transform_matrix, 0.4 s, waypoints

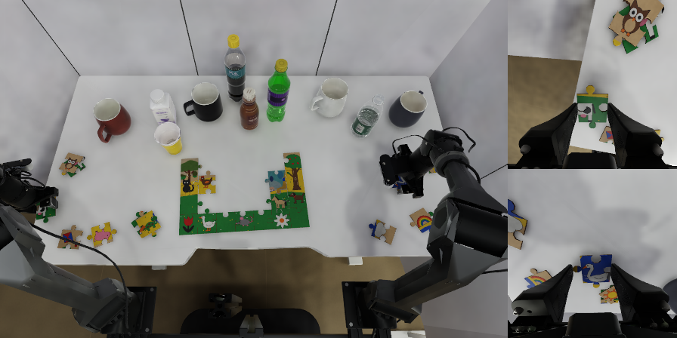R 311 -421 36, 2 -2 -100, 100 9 2, 63. L 248 551 36, -1 0 -100, 23 -97 0, 49. Camera 0 -8 850, 39 -1 -92, -1 -100 0
right matrix: -0.089 0.996 0.017 0.311 0.996 0.089 -0.021 -0.421 -0.023 0.015 -1.000 0.036; gripper: 0.063
left matrix: 0.974 0.228 -0.010 0.248 0.228 -0.974 -0.002 0.551 -0.011 0.000 -1.000 0.036; gripper: 0.049

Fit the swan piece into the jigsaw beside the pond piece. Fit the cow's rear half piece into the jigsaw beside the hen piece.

right gripper: 0.057
left matrix: 0.984 0.180 -0.012 0.251 0.179 -0.984 -0.014 0.398 -0.014 0.012 -1.000 0.038; gripper: 0.043
